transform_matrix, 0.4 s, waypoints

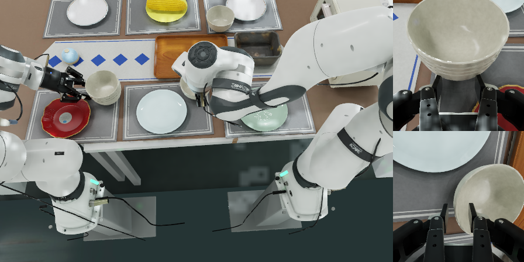R 275 -46 73, 26 2 -96, 96 8 26, 31. L 323 358 43, 0 -74 -67, -100 0 0, 47. Camera -257 -12 931, 41 -2 -91, -5 -100 0
right matrix: -0.084 0.961 0.263 0.275 0.996 0.082 0.021 -0.046 -0.002 0.264 -0.964 0.073; gripper: 0.031
left matrix: 0.004 -1.000 -0.002 0.323 -0.668 -0.001 -0.744 0.358 0.744 0.004 -0.668 0.043; gripper: 0.047

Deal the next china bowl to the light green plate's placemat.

right matrix: -0.087 0.962 0.261 0.260 0.996 0.085 0.017 0.008 -0.006 0.261 -0.965 0.121; gripper: 0.032
left matrix: 0.003 -1.000 -0.002 0.323 -0.668 -0.001 -0.744 0.358 0.744 0.004 -0.668 0.043
